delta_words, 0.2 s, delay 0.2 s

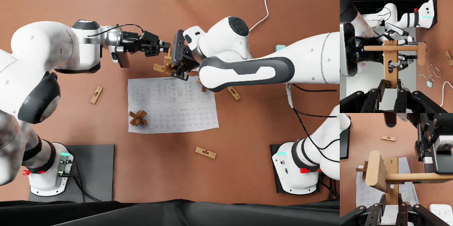R 28 852 471, -49 87 6, 12 -1 99, 27. L -3 790 540, 99 0 -16, 0 100 1, 27. Camera 1102, 1 94 33, 100 -1 0

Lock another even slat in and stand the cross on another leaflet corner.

R left 3 up 7 near 2 tipaway 0 close 27 L right 0 close 27
